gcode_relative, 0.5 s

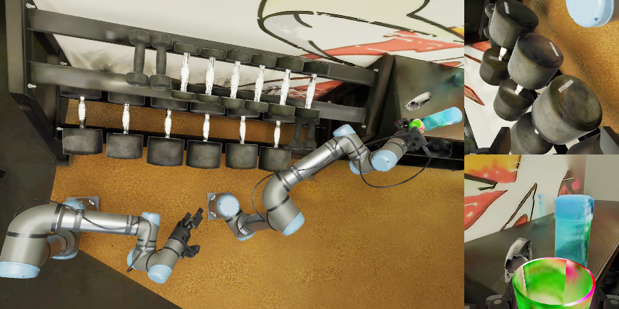R 300 -1078 850, 52 -84 -18, -85 -52 -1, 64. L -18 -173 505, 69 -52 -49, -22 50 -84, 84. Camera 8 -8 1757, 18 -26 -95, -4 -97 26

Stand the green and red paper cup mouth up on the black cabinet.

T1 G91 G1 X23.0 Y-39.2 Z-12.6 A-0.5 B0.0 C-0.3 S23.3
T2 G91 G1 X0.0 Y0.0 Z0.0 A0.0 B0.0 C0.0 S83.9
